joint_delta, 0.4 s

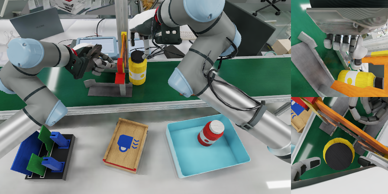R joints 58 -37 89 -62 -262 81, 725 -4 368, -13 23 -97, 86 52 1, 70, tips -28 75 214, -28 166 215, -33 93 138, -54 91 136, -77 93 132. L joints -52 -127 -92 -129 257 -160, 720 100 277, -6 -92 -38, 86 15 -49, 0, tips 4 121 187, 7 136 191, 21 107 130, 41 110 127, 63 116 119. Camera 182 11 825, 56 -6 -83, -4 -100 5

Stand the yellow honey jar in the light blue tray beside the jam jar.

R493496495510494501510t500499500i500501500m500500500r500500500 Lt500499501i500500500m500500500r500500500l500500500
